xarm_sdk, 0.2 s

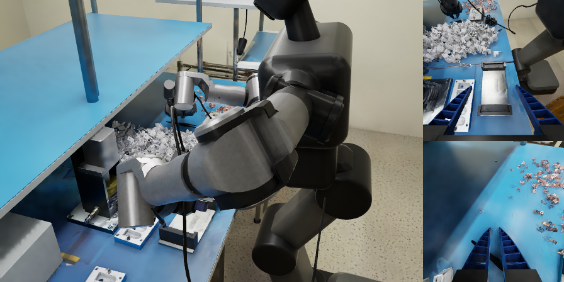R 487 -336 11, 35 -61 -71, -89 -45 -5, 18. L 238 240 111, -5 -74 -67, -100 7 0, 102. Camera -49 917 755, 26 -81 -54, -95 -30 0
right.set_servo_cartesian([486.7, -336.2, 11.3, -176.0, -44.6, -66.0])
right.set_gripper_position(146)
left.set_servo_cartesian([237.9, 239.7, 111.3, -179.6, -48.2, -94.5])
left.set_gripper_position(847)

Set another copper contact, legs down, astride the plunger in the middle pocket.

right.set_gripper_position(93)
left.set_servo_cartesian([237.8, 239.5, 111.3, -179.6, -48.2, -94.5])
left.set_gripper_position(849)
